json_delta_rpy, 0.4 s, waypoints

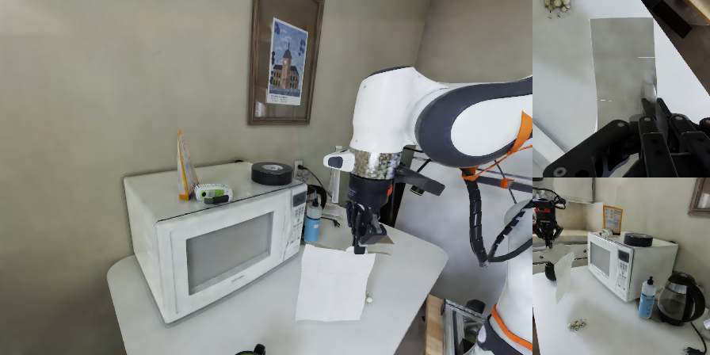R 302 85 301, -2 -7 -100, -64 77 -4, 9. Camera 226 544 580, 56 -77 -31, -80 -60 6

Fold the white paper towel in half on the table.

{"arm": {"position": {"x": -8.8, "y": -1.3, "z": 8.3}, "rotation": {"roll": 1.4, "pitch": 1.6, "yaw": 1.0}, "grip": 0.00}}
